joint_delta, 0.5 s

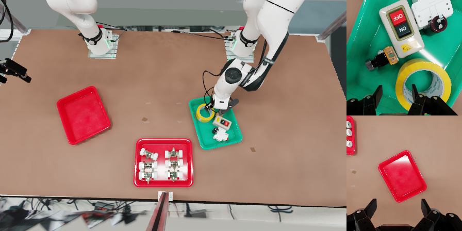R joints -3 -5 -1 -101 1 98 -5, 544 -551 444, 4 2 -100, 2 -100 -2, 89. L joints -13 22 -15 -128 9 149 -74, 477 264 56, 0 0 -100, 63 -78 0, 62. Camera 835 28 936, -32 0 -95, -1 100 0

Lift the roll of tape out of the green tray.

L492530509517509512493500
